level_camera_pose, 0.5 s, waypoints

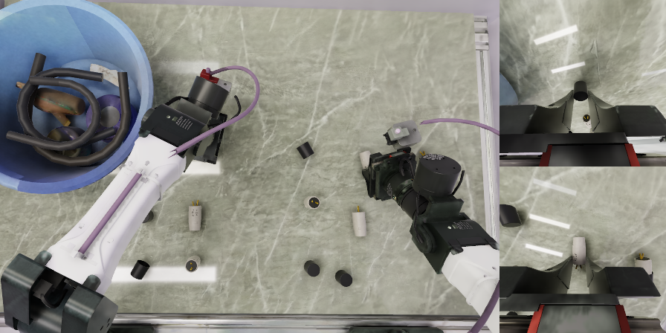R 288 676 59, -17 77 61, 96 0 27, 26. L -83 673 102, 4 98 20, 97 1 -26, 30. Camera 701, 3 99 10, 100 -3 0
R572669265483577561596500527026 L479668276504598520597501474030

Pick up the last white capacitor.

R572667262482580558596501527048 L479665275504598520597501474056
